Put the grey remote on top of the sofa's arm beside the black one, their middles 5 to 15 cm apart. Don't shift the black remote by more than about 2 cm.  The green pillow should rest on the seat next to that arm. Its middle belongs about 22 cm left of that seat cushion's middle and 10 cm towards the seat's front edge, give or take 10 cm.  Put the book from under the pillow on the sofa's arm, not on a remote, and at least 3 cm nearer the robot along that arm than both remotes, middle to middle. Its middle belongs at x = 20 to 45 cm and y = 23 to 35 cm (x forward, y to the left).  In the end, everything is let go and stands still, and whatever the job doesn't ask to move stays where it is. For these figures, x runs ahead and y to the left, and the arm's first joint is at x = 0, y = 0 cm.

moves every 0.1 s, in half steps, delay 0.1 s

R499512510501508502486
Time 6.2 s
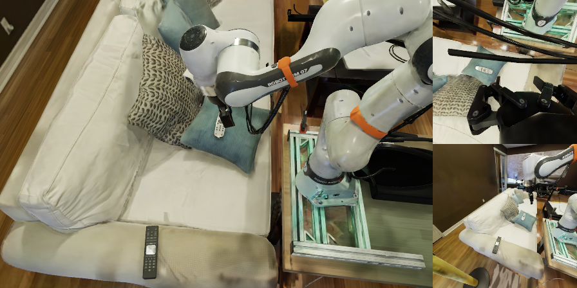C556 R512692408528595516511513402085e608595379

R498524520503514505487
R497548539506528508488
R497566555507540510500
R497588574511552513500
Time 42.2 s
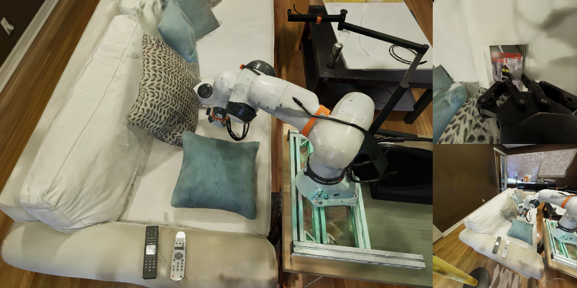C556 R495824535507586551487552415032e530691432

R510474517494504498500
R508472517494504498500
R508472517494502498500
R506472516
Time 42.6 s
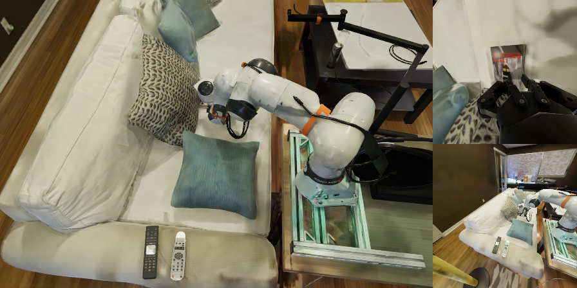C556 R496822537507586551486551415032e531690434

R505472518
R507472519
R507472519
R508472517
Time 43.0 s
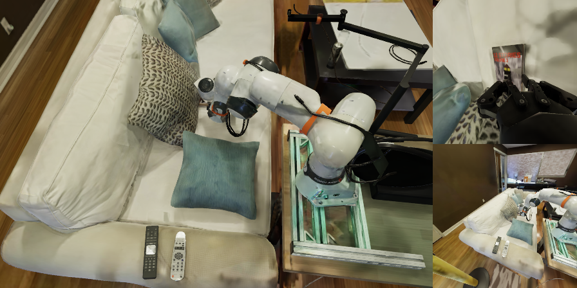C556 R496820539507586551486551415032e532688435

R508472517
R507474510
R505476504
R505486495
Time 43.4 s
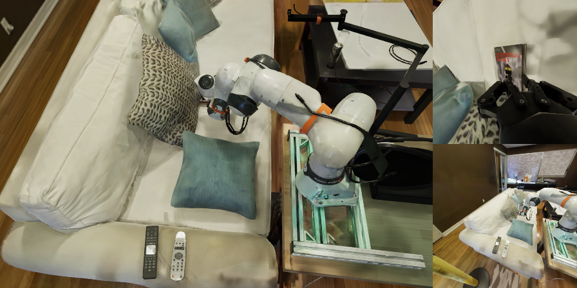C556 R496817541507586551486551415032e532687436

R506494487495502496500
R506502485495502496500
R506508485495502496500e507488510
R507514483495502496500e507494510
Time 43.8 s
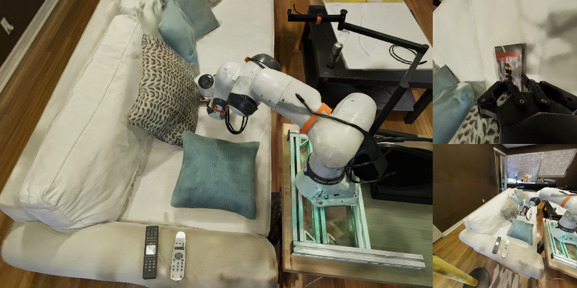C556 R496818541506586551487551415032e532687436

R508518486496504499500
R510512493496506499500
R509508496496506499500
R507504498
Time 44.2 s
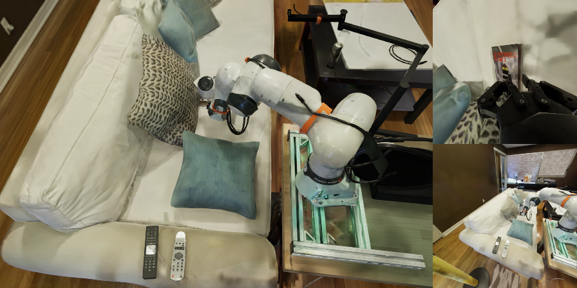C556 R496819539507586550487551415032e532687436

R506502500
R506502500
R506502502
R504500501
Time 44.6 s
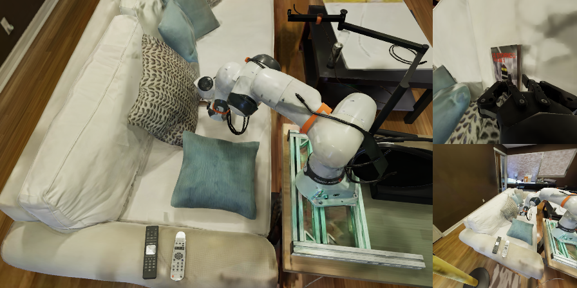C556 R497820539508586550487550415032e533687436

hold
hold
hold
R501496498
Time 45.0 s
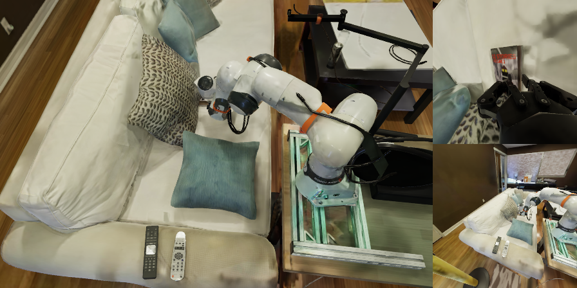C556 R497820539508587549486550414032e533687437

R501498498
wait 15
R501500502500490500500
R505502505500482500500
R505502512500482500500
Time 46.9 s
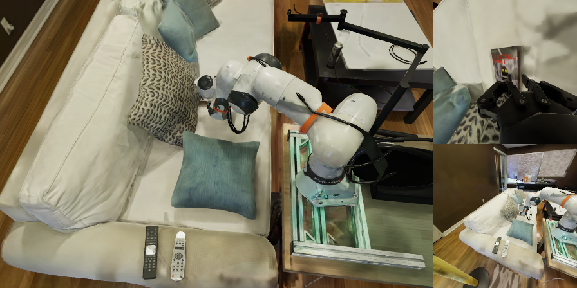C556 R497820539508587549488550414032e534687437

R506502516501488502500
R503500520501492502500
R496500520501494502500
R493498519501494504500
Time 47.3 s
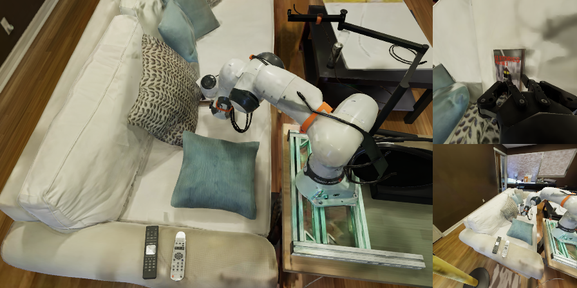C556 R499820541507587549491550414032e535687439

R490494520501494504500
R491490518
R491486516
R489490516
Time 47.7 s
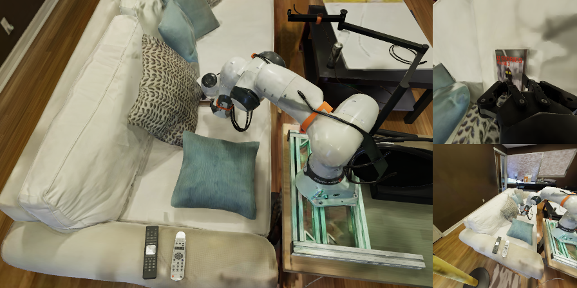C556 R499819542506587549492549413032e536686440

R492494514
R495500511
R495502509
R495502509
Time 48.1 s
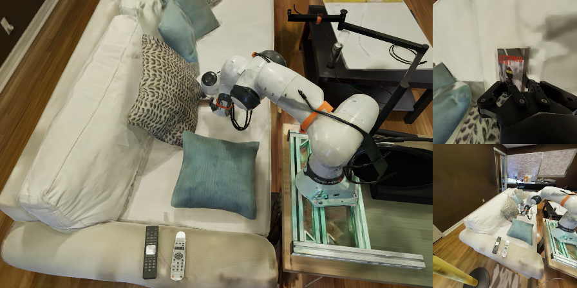C556 R499818543506587549492549413032e536686440

R493502509
R493502509
R493502509
R496502507
R496504505
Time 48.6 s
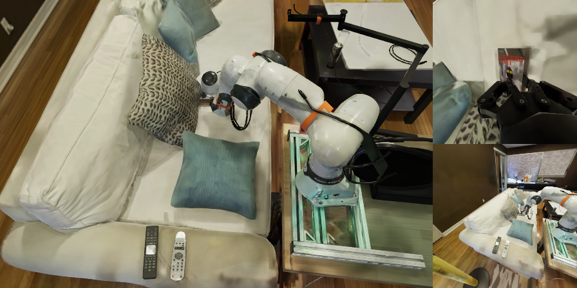C556 R499817543505587549492549413032e537686441

R497506503
R498506501
R498506501
R498506499
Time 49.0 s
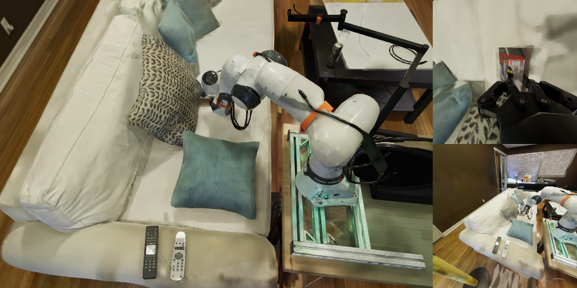C556 R498817544504587549493549413032e537686441

R500506500
hold
hold
hold
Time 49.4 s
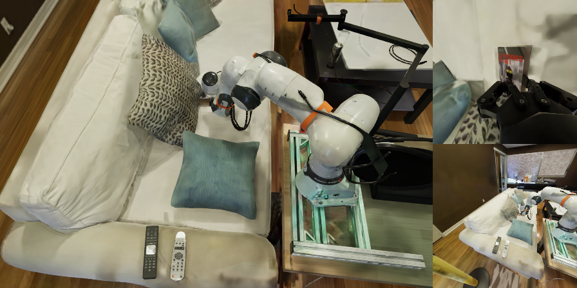C556 R498818544504587549493549413032e537687441

hold
hold
hold
R502498501501502498468
R502498501501502498468
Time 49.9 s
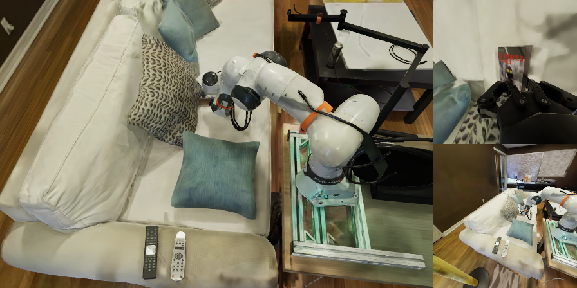C556 R498818544504587549493550413030e537687441

R502498501500502500470
R500498500500502500480
R502502494498502499483
R503506490498502499484
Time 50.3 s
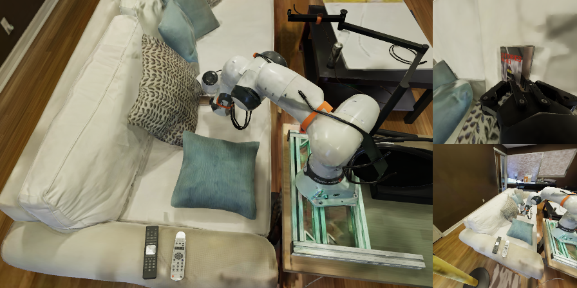C556 R498817545504586550493550414015e537687441

R503508490498502499485
R503508490498502499485
R503508490
R503508488
R503508488
R503508488
R503508488
R503508488
R503508488
R503508488
R503508488
R503508488
R503508488
R503508488
R520506483
R536504477
R553504469
R569504462497504497490
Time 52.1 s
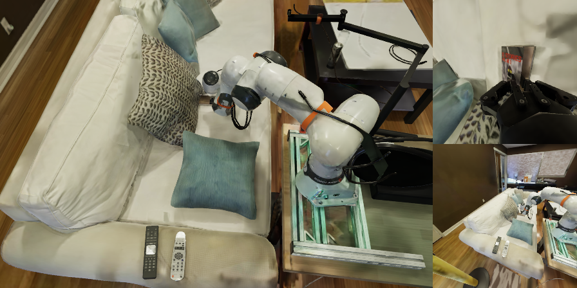C556 R498816546501586552494552415014e537686441

R584504455495506495490
R593504452493508494490
R601504446491510493490
R608504442490512491490
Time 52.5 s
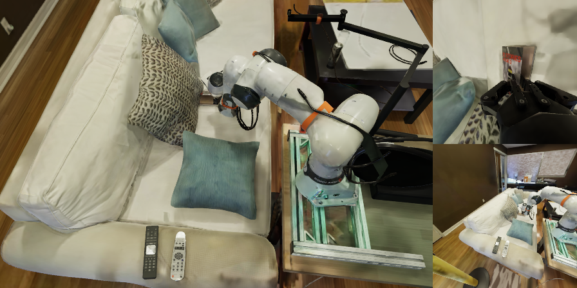C556 R503815545498585553495553415013e536683440

R603480430490512491490
R592456418488510490490
R567410405488508492490
R545372394485508494489
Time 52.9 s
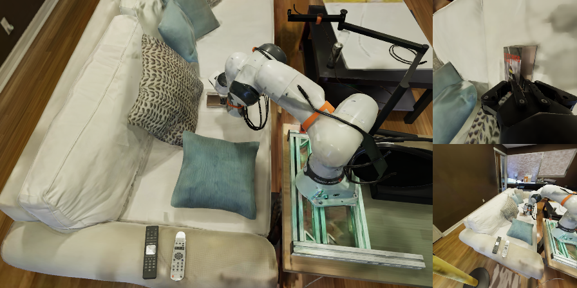C556 R513810542500585553495553415009e534675439

R522346381485506494491
R505332373485504496500
R491326366487502496500
R485326365487502496500
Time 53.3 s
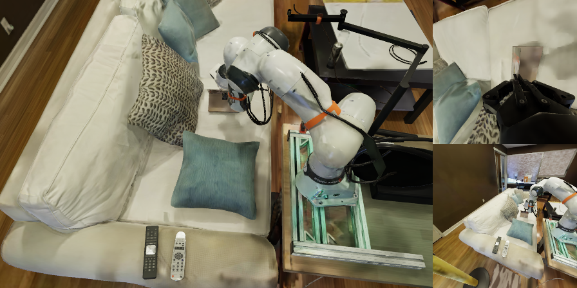C556 R512790532501586551495551414003e532654432

R477332364487502496497
R470336365487500496497
R464340363487500496497
R463344362487498496497
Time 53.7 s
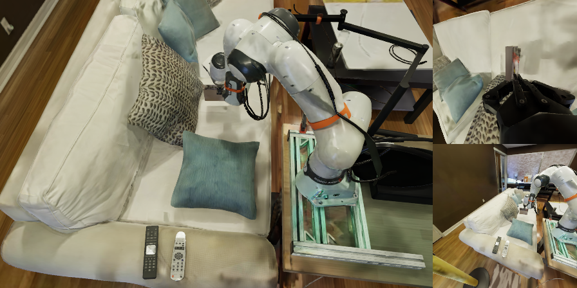C556 R504769518501588548496548412003e534633420

R462350358488498497497
R464354358488496497497
R466368349488498497497
R469380341490498499497
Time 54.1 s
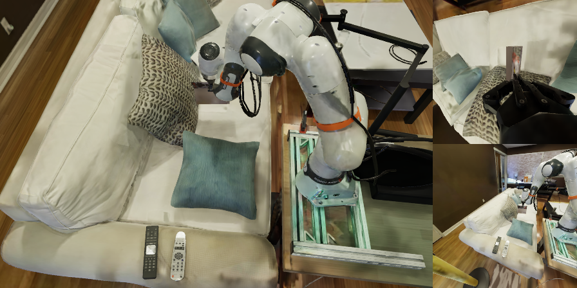C556 R494750502501589545499545411003e542616407

R470400329490498499497
R475416320490498499497
R478432315490498499497
R480442315490498499497
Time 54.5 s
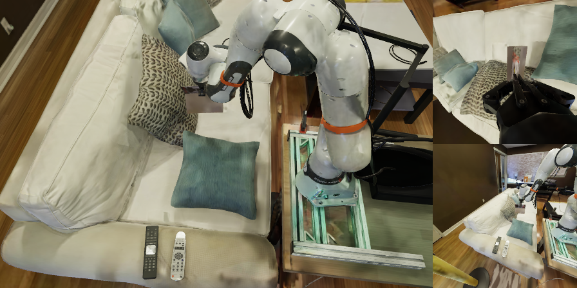C556 R485738479500591542501542409003e551605396

R483450318492498500497
R483454318492498500497
R483456318494498500497
R485454321494498500497
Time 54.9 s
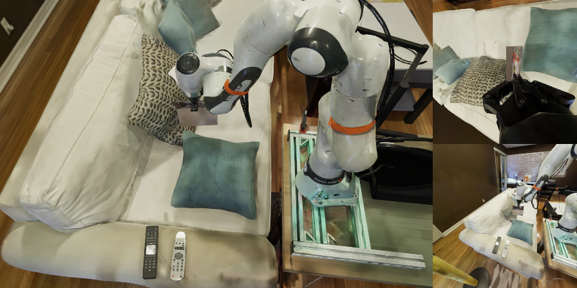C556 R479733453500592539502539408003e560600390

R491454323494498500497
R496454324494498500497
R505458324494498500497
R513460323494498500497
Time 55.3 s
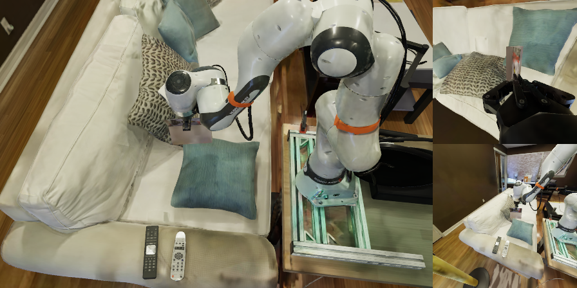C556 R474729428498593537504537407003e566597386

R524464322492500500497
R532466322492502500497
R544468325492506500497
R552470328494508498497
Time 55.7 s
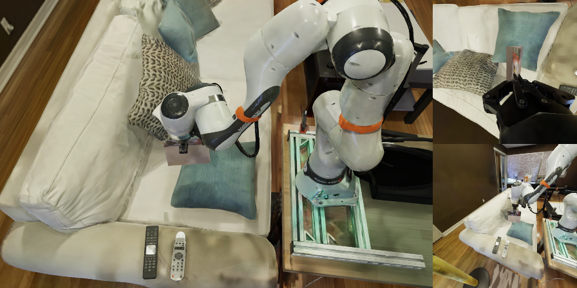C556 R474727401497594534505535406003e571596382

R563472331494510498497
R571474333494510498497
R582478338494510498497
R590480345494510498497
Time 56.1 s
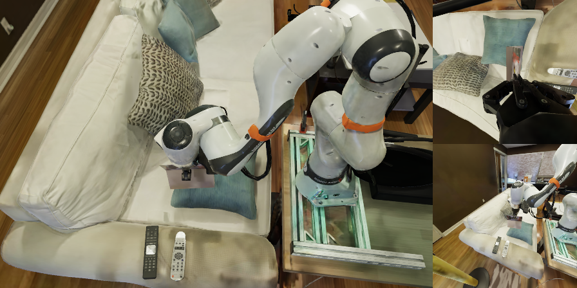C556 R480725375499595532502532405003e575595379

R595482348494510498497
R601482352494510498497
R600482354496512499497
R602482356496512499497
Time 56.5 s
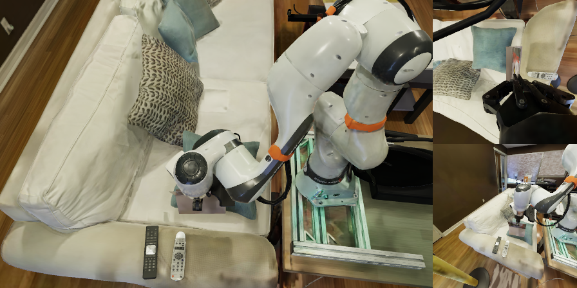C556 R490725351500596529498529404003e578594376

R596488355496510499497
R589494355496510499497
R575506353498510499497
R563520352499512498497
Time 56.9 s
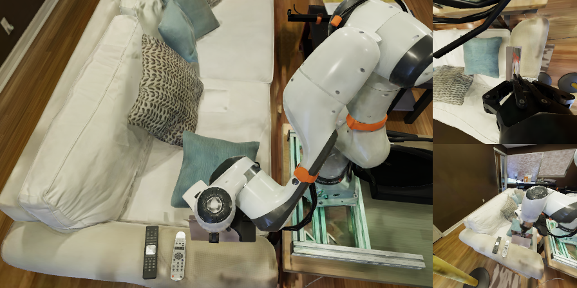C556 R503725327500597525494525403003e579595372

R546536355499512496497
R533550357499512496497
R520550379499510496497
R513546396499508496497
